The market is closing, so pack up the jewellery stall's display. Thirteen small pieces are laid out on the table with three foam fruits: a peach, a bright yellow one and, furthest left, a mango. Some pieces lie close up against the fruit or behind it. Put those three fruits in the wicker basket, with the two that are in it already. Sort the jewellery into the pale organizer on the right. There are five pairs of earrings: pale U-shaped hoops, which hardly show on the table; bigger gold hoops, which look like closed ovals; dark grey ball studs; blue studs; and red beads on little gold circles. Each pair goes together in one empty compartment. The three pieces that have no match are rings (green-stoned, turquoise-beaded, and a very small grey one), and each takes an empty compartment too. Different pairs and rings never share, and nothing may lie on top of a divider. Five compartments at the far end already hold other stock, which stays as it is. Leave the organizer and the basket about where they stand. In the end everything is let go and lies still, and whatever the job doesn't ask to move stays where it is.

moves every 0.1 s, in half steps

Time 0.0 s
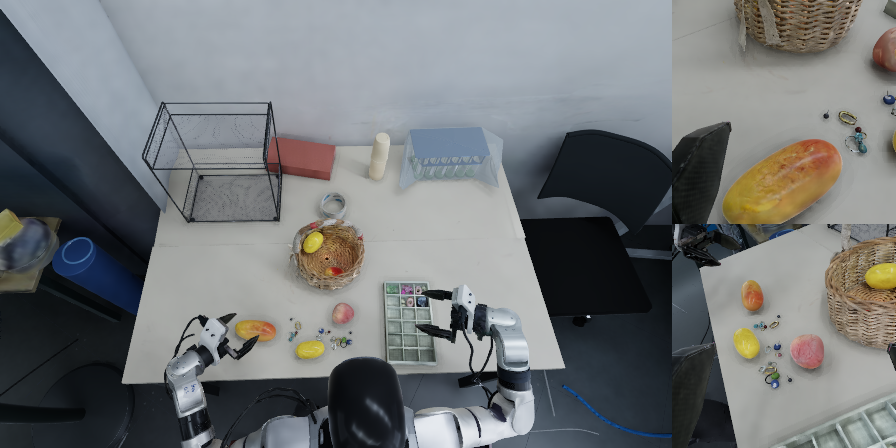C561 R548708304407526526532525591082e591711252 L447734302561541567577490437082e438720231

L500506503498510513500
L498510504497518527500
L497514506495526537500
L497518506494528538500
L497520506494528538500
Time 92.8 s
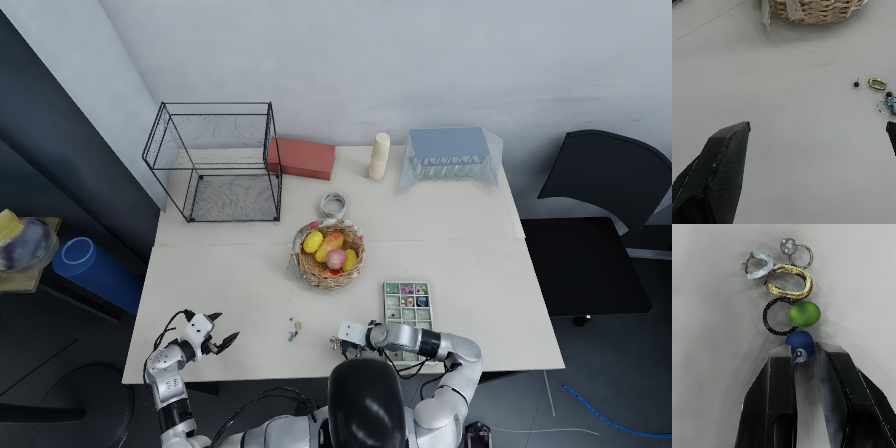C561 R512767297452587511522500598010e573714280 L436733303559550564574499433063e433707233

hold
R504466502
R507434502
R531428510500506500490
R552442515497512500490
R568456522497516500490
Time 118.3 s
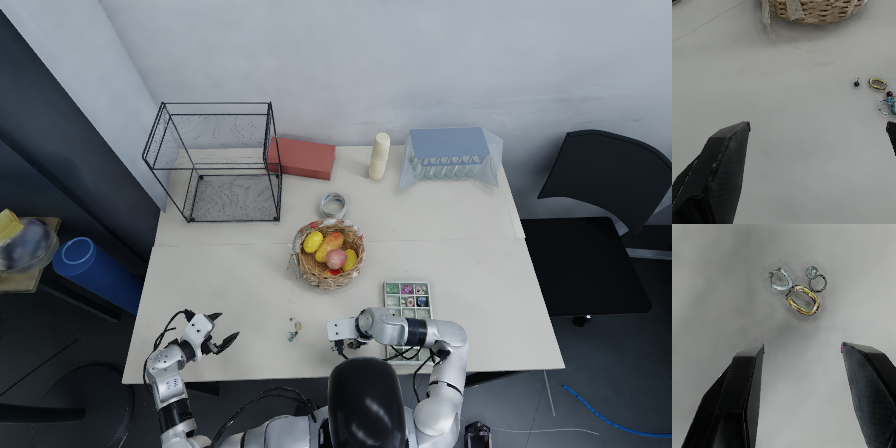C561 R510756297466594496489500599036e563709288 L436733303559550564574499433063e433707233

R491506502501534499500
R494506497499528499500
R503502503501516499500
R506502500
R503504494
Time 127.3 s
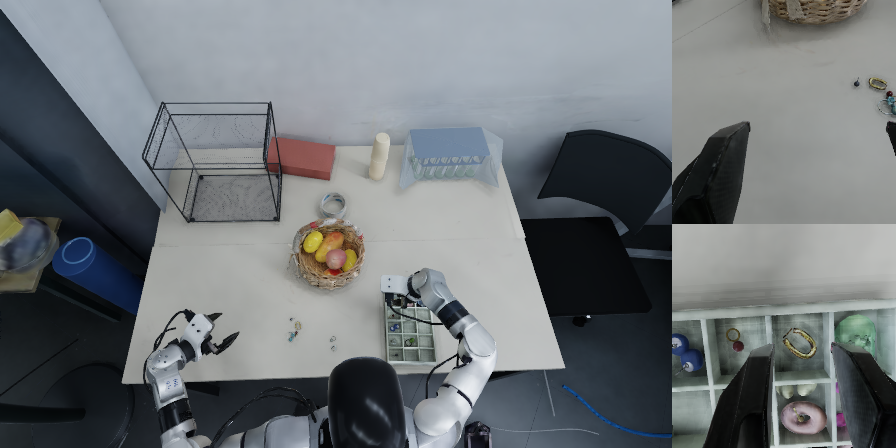C561 R541756324463593502508501600026e575701283 L436733303558550564574499433063e433707233

R427488456498474510500
R428494457500474508500
R424498455500474508500
R421500453500472508500
R449498468500482506500
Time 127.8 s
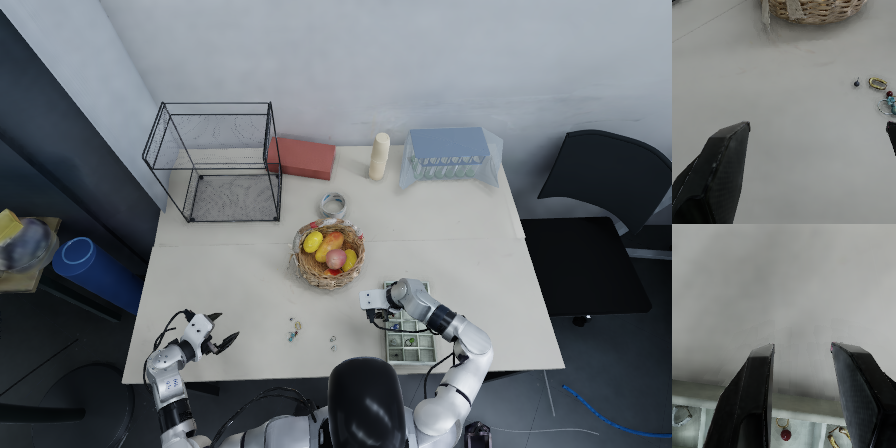C561 R526756314458590494489501599026e573703284 L436733303558550564574499433063e433707233

R450500469500482506500
R442502466498478507500
R434502460498474507500
R452500471498482504500
R461500476500484503500
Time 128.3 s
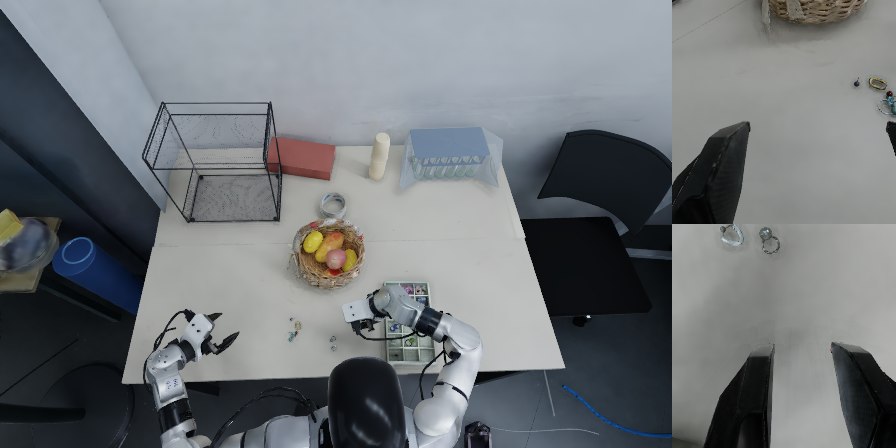C561 R515757308455588487475501597026e569705286 L436733303558550564574499433063e433707233

R463500477498486504500
R464500479498486504500
R471498483500488503500
R477498486501490501500
R481498488501492501500
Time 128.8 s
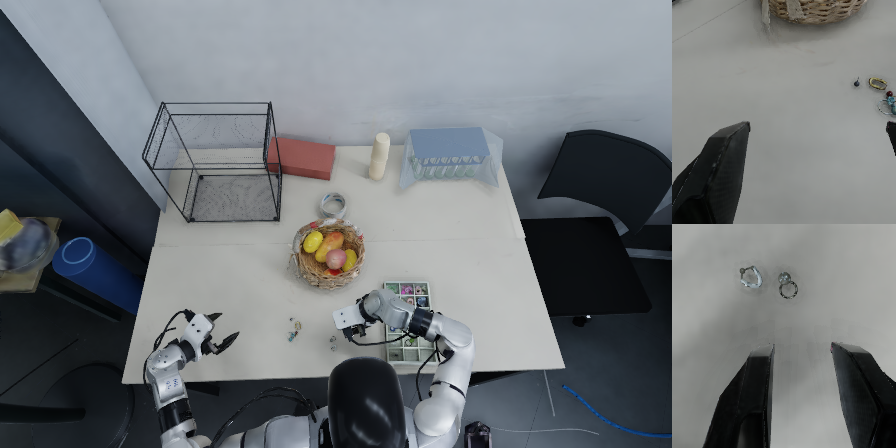C561 R508757304454587482467502594026e566706287 L436733303558550564574499433063e433707233

R482500489501492501500
R482500489499492501500
R482498489499492501500
R483498491500492503500
R489498494
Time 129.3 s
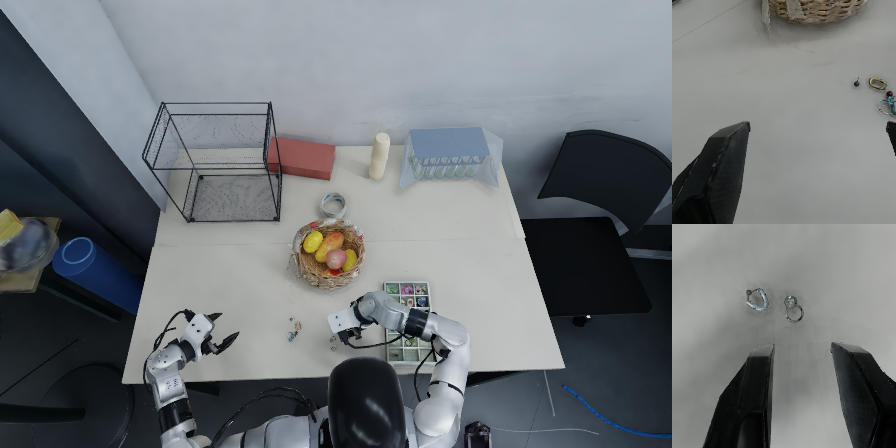C561 R505757302454586480463501593026e564707288 L436733303558550564574499433063e433707233

R494498497
R496498498
hold
hold
hold
hold
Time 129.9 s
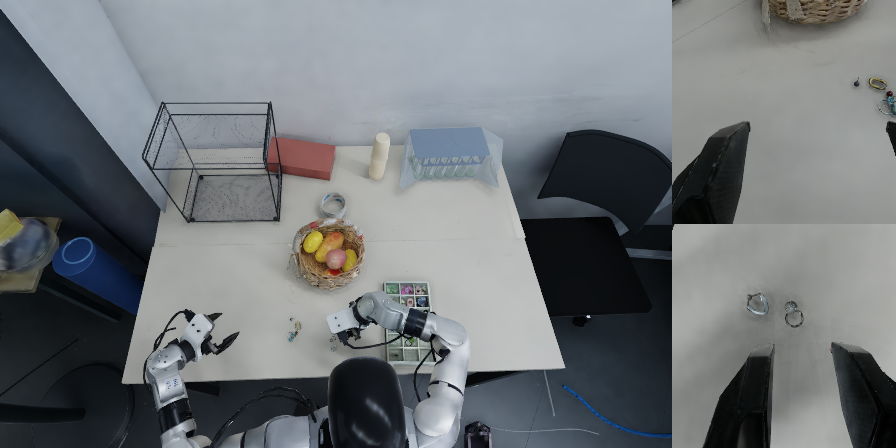C561 R505757301454586480462501593026e563707288 L436733303558550564574499433063e433707233

hold
hold
hold
R490514495500500500492
R482526492500500500492
R481532491500502500495
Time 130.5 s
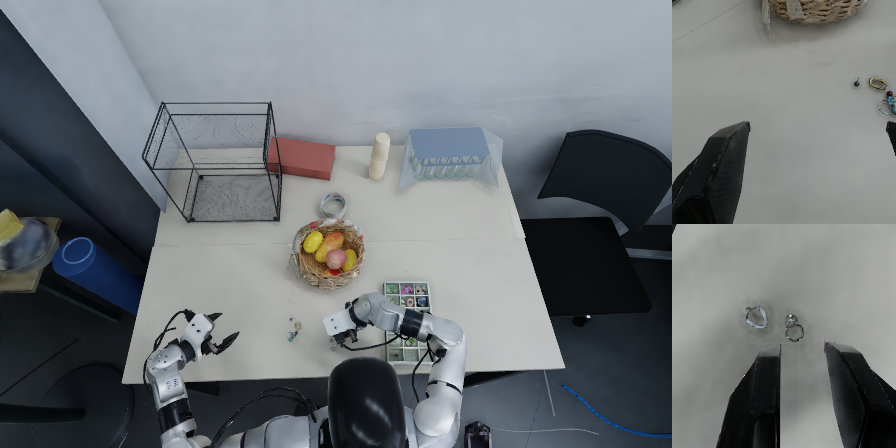C561 R502759300453586480461501592019e562708288 L436733303558550564574499433063e433707233

R489530494
R494526497
R497524497
R500524497
R497522497
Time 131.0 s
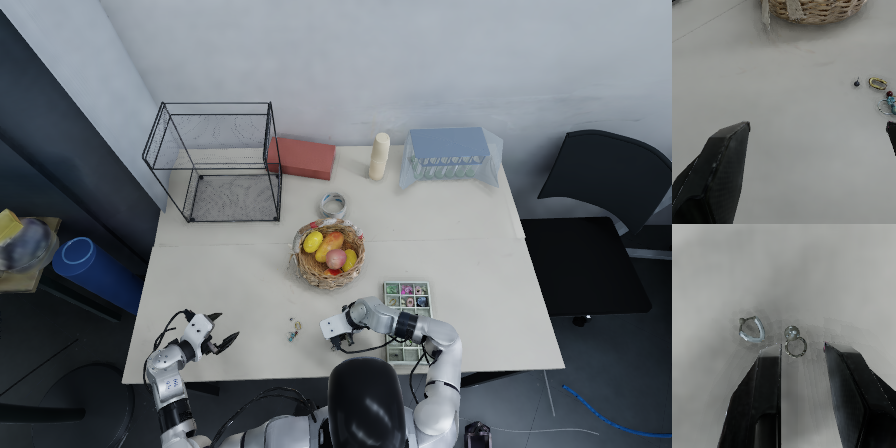C561 R500764300453586480462501593019e560711288 L436733303558550564574499433063e433707233

R499516496
R500516497
R503518497
R503516497
R502512496
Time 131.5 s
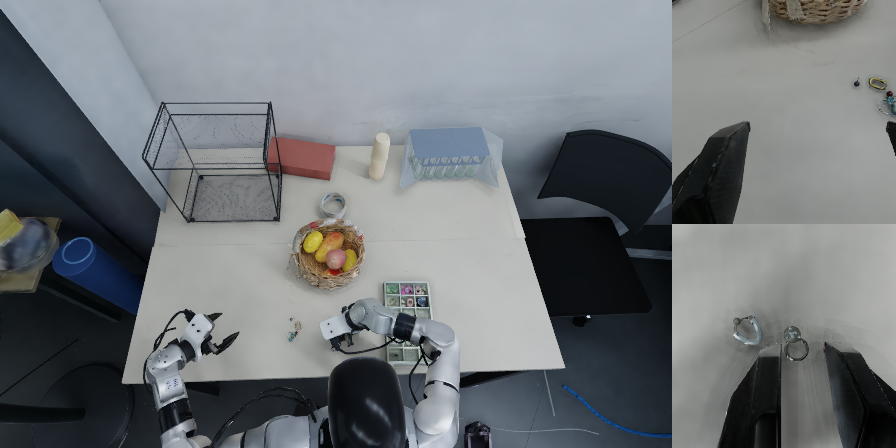C561 R500766300454586480462501593019e559712288 L436733303558550564574499433063e433707233

R502508496
R502506496
R502504496
R502504496
R500504497
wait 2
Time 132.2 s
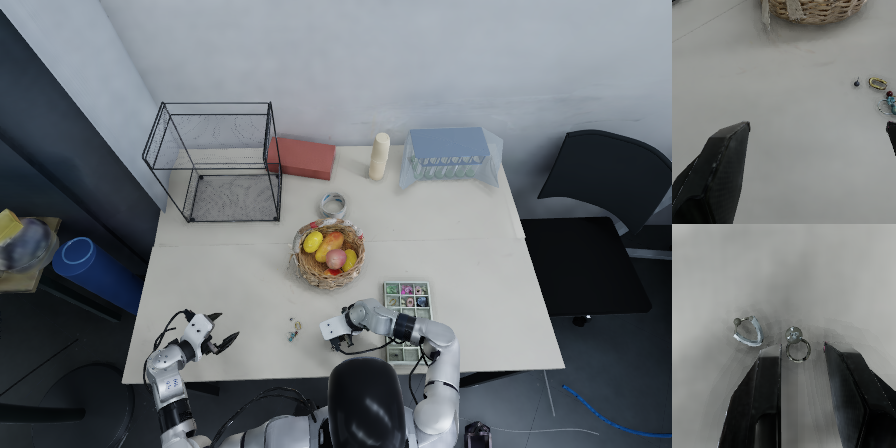C561 R500767300453586480462501593019e559713288 L436733303558550564574499433063e433707233

R500502497499500499481
R501502499499500499481
R501502499499500499490
R501502499499500499490
R501502499499500499490
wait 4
R504470499
R507438499
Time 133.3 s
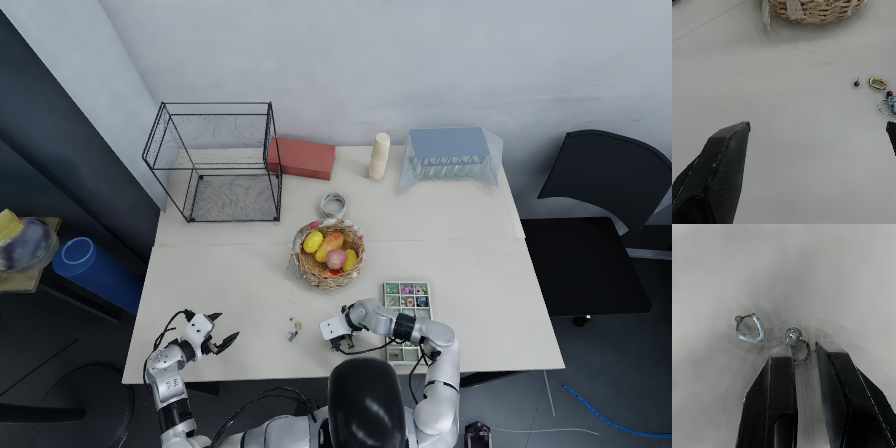C561 R501765300455587480463502593010e560711288 L436733303558550564574499433063e433707233

R539418505501500499490
R565414511504498499490
R578446508503498497490
R575470508503496497490
R570484509504496499490
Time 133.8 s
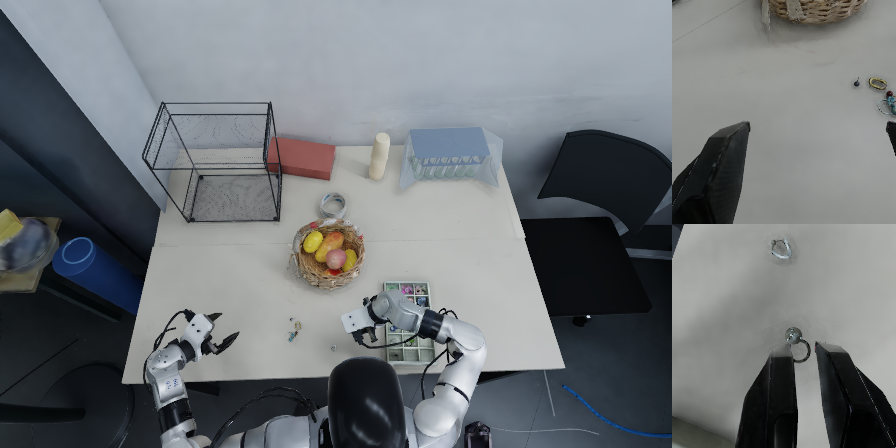C561 R517754302458589481464502593010e572702285 L436733303558550564574499433063e433707233

R548490508
R548492508503496500490
R559494511503496497490
R579494515504498496490
R553494514
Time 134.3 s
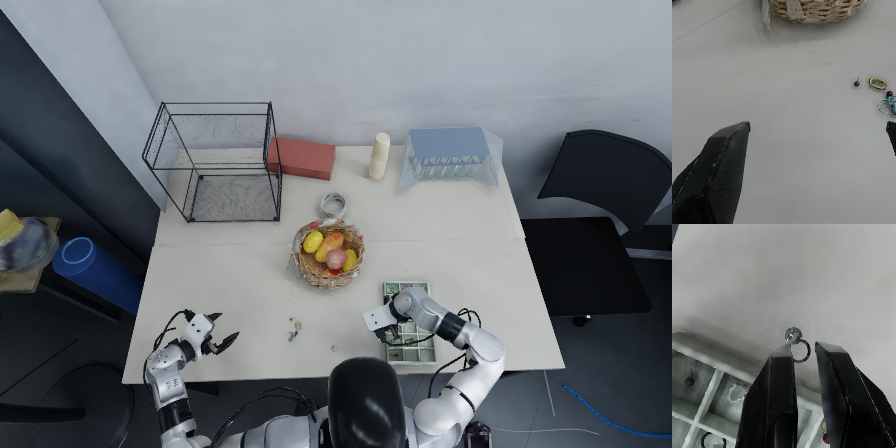C561 R529753303461590482463503593010e579700280 L436733303558550564574499433063e433707233

R555494512504498499490
R563494513504500499490
R581494515504500496490
R553492514
R553496517506498497490
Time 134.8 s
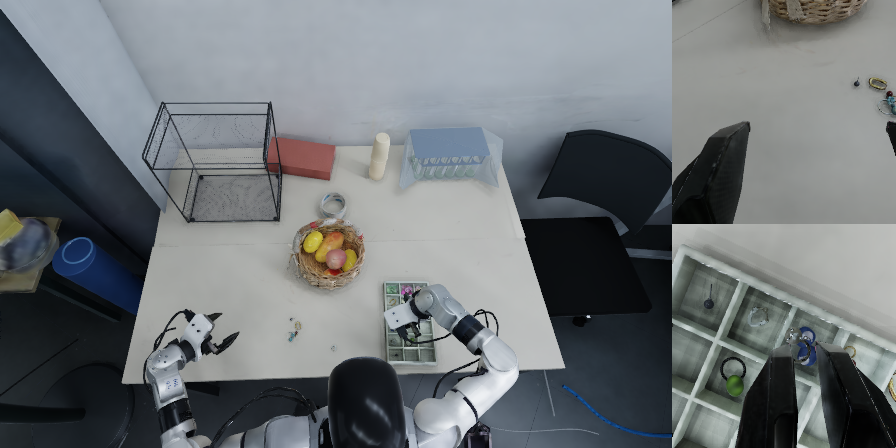C561 R543754305463591482462503592010e584698275 L436733303558550564574499433063e433707233

R557500515
R564502514504502496490
R548498513
R529508511
R518518508
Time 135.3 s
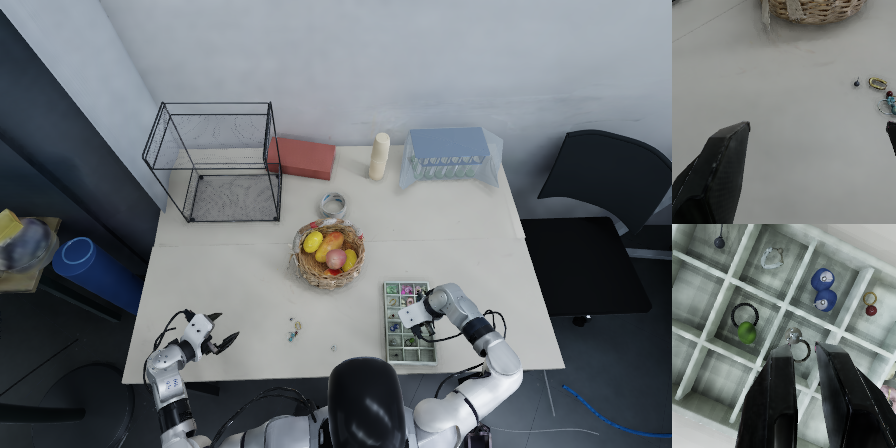C561 R553756306465592483461503592010e585698273 L436733303558550564574499433063e433707233

R512522508
R510520508
R508516506
R507514505
R503514503
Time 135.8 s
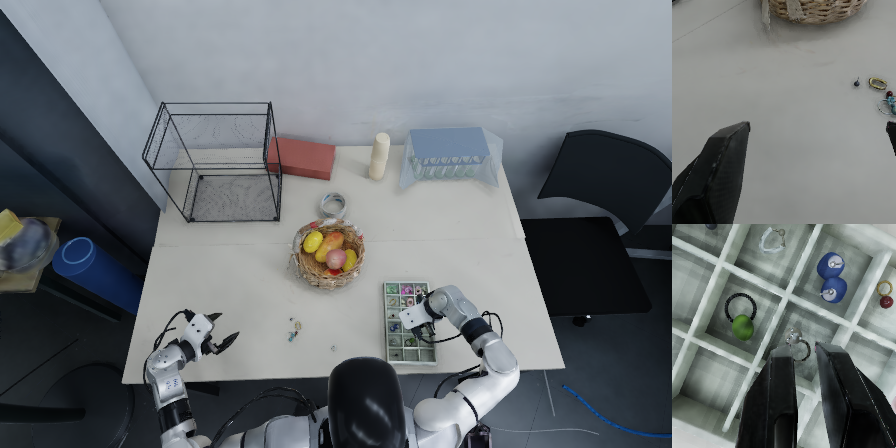C561 R554760306465592483461502592010e584700273 L436733303558550564574499433063e433707233

R503510503
R503508503
R504508504
R504506504
R504502504
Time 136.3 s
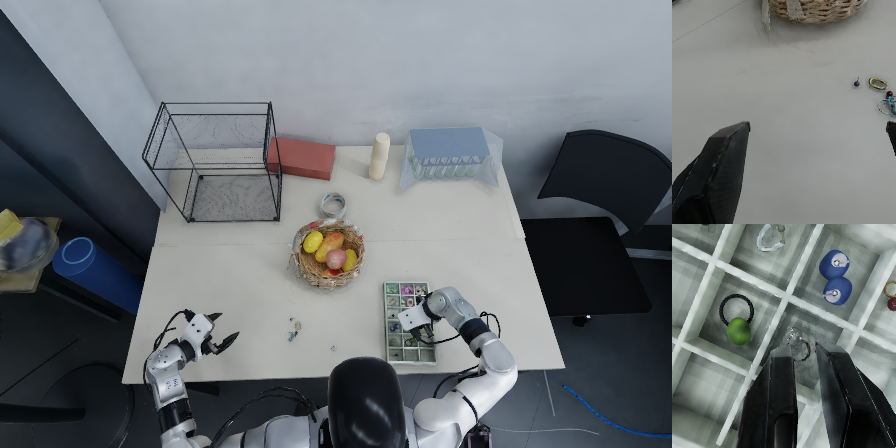C561 R554762306465592483461502592010e584702274 L436733303558550564574499433063e433707233

R504498504
R503498503
R503498503
R503498503
R504498504
R503498503
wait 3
R500498500501500499514
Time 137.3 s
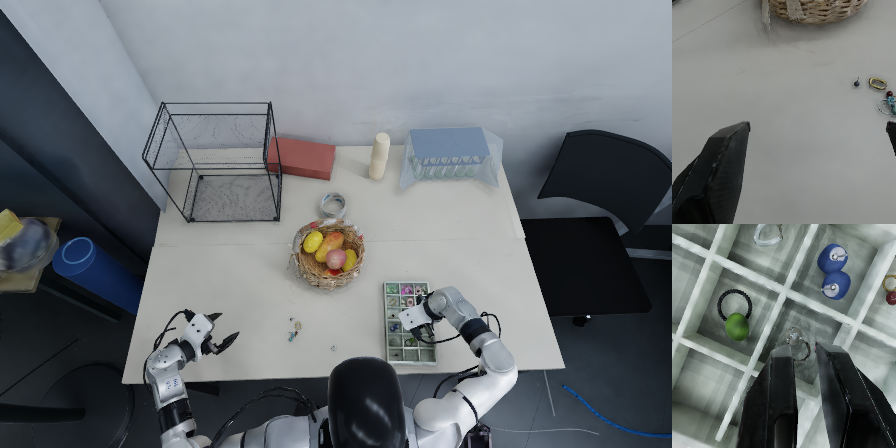C561 R554762307465592484462502592011e584702274 L436733303558550564574499433063e433707233

R500498500501500499506
hold
hold
hold
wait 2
R497478500
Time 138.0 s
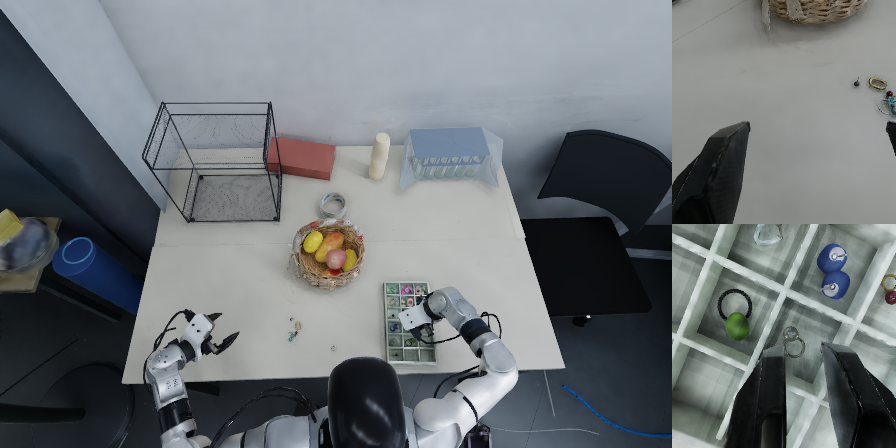C561 R554762307466593485462501592016e584701273 L436733303558550564574499433063e433707233

R494456500
R465456491498494504511
R436468486497490508511
R433482483495490507507
R431490484497492506500
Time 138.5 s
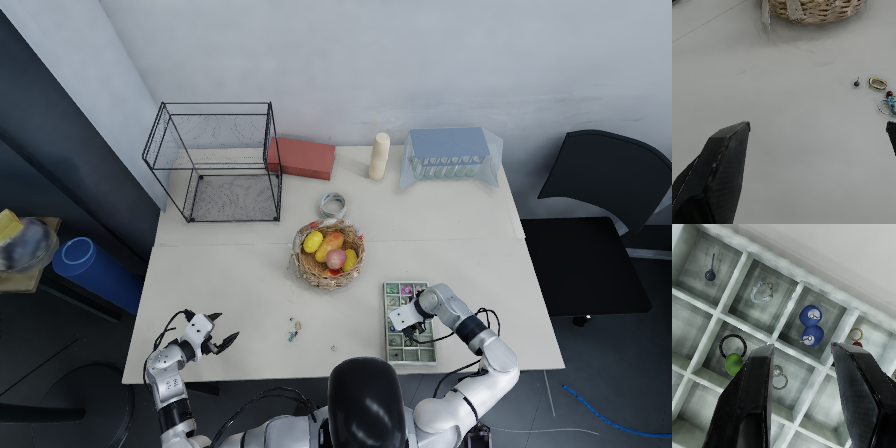C561 R547755305465592483458501591026e584698274 L436733303558550564574499433063e433707233

R424498482497490506500
R422502482497490508500
R422504482495490507500
R423504481495490507500
R424504482497490506500
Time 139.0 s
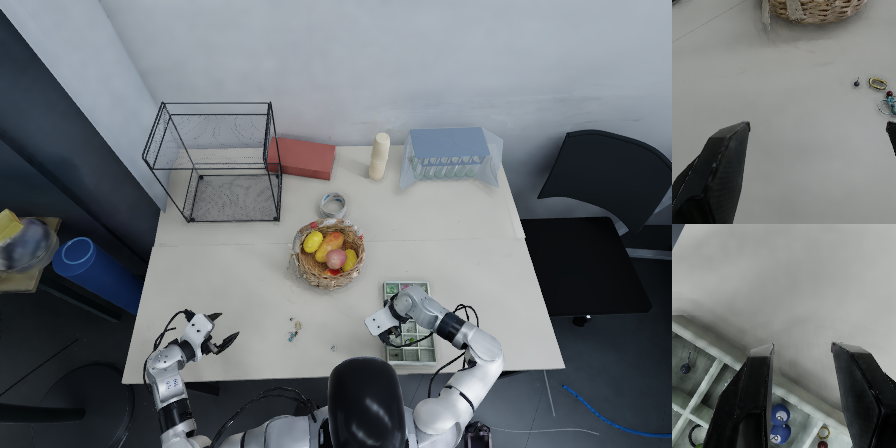C561 R529755302462590477450501586026e578702280 L436733303558550564574499433063e433707233

R426504481497490506500
R424504482497490506500
R427504483496490504500
R452502489497494503500
R465502494497496503500
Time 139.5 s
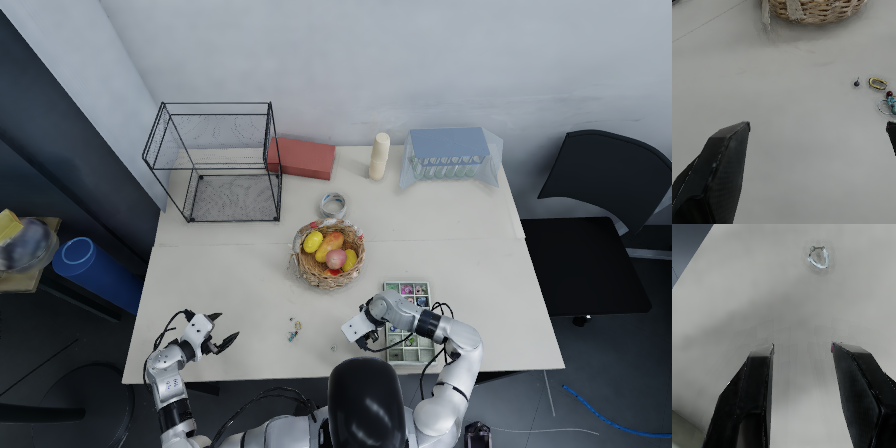C561 R515756298462588473444501583026e569705286 L436733303558550564574499433063e433707233

R466502493
R461500490498494504500
R468500494499496501500
R473500495
R478500496499498501500
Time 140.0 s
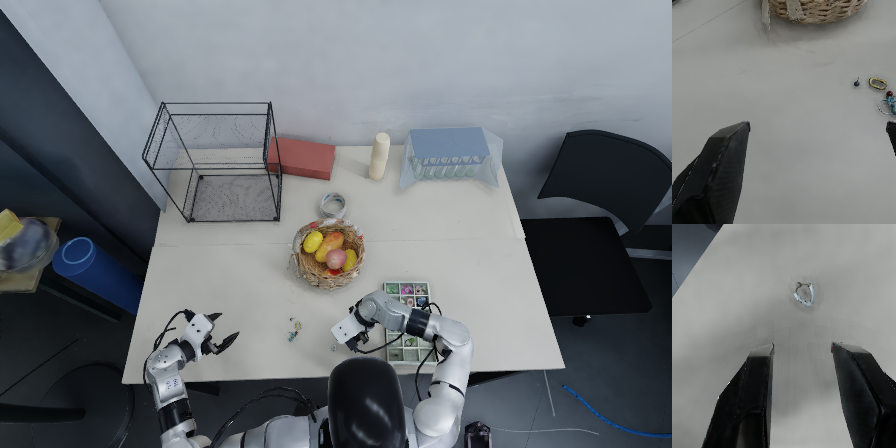C561 R509757297461587471441501581026e565706288 L436733303558550564574499433063e433707233

R480498496499496501500
R480498496
R480498496500496503500e486512502
R483500494e490512501
R489498499
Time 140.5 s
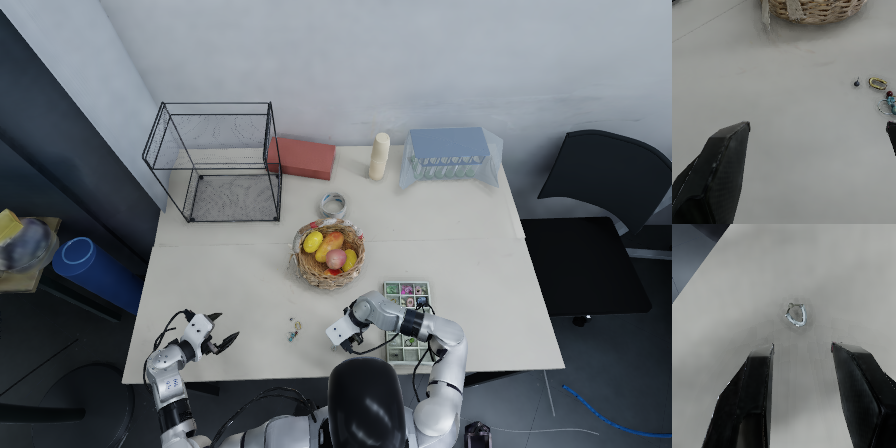C561 R505757296461587470440501580026e562708288 L436733303558550564574499433063e433707233

R494498500
R494496500
R494496497
R494496497
R496498498
